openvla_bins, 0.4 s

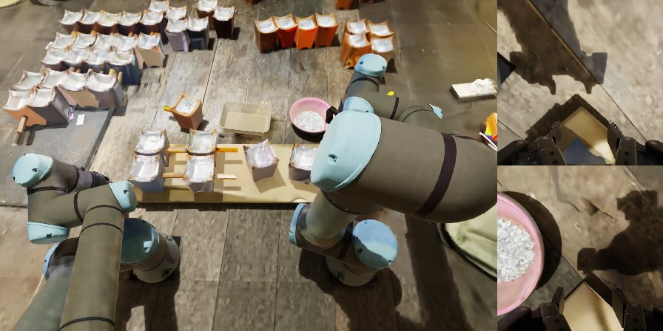R 316 -102 1015, -1 51 86, 69 63 -36, 56. L -400 93 918, 24 26 93, -70 -62 36, 55. Camera 937, -1 -49 -87

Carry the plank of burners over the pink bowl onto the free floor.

128 130 132 128 128 128 161 128 130 132 128 128 128 161
